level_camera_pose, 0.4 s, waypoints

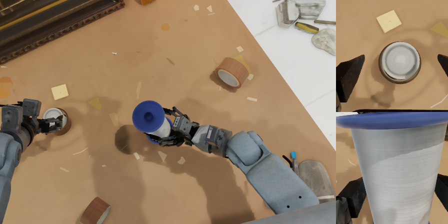R -53 1071 319, -88 32 36, 35 -9 93, 74. L -361 1073 343, 8 82 57, 99 0 -14, 90. Camera 1190, 0 95 31, 100 0 0
R487768330412532536535491593074 L410768336508582557599500486090

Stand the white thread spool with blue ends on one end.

R483769330410523538538497592033 L410768336508582557599501486090
